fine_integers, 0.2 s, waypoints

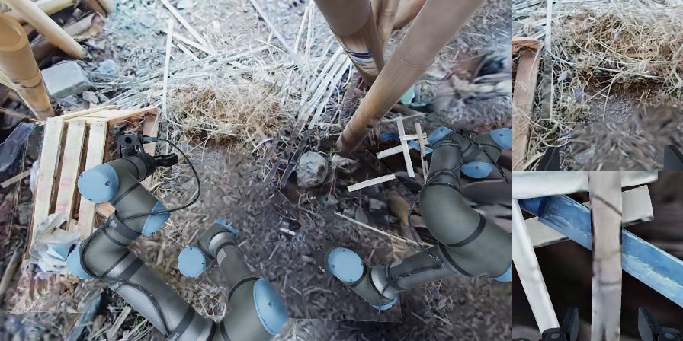R 476 -812 92, 9 9 -99, 6 -99 -8, 55. L 377 369 442, 51 2 -86, 1 -100 -1, 87. Camera 144 13 1141, 25 4 -97, 1 -100 -4
47591,-81227,9224,-30526,-840,-1454,5471,37689,36864,44193,-30162,-134,-8267,8731

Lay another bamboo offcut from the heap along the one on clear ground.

47866,-80861,6106,-30515,-708,-1332,5515,37690,36865,44197,-30161,-134,-8268,8732
